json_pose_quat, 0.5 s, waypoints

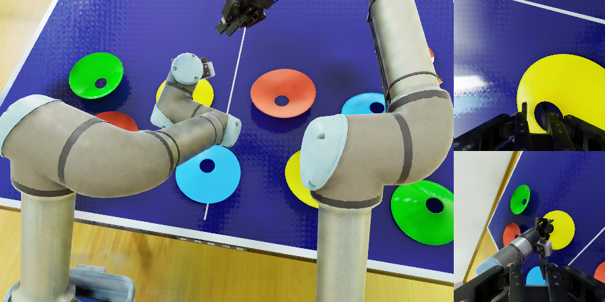R 728 55 306, -17 69 -71, 39 -61 -69, 30. L 761 206 47, 52 19 -84, -79 -28 -55, 25. Camera -3 24 1023, 47 3 -88, 1 -100 -3
{"right": {"position": [0.728, 0.055, 0.306], "rotation": [0.384, -0.897, -0.219, -0.001], "gripper": 0.030}, "left": {"position": [0.761, 0.206, 0.047], "rotation": [0.236, -0.784, 0.551, -0.163], "gripper": 0.025}}

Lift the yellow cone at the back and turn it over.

{"left": {"position": [0.764, 0.207, 0.046], "rotation": [0.236, -0.784, 0.550, -0.164], "gripper": 0.000}}
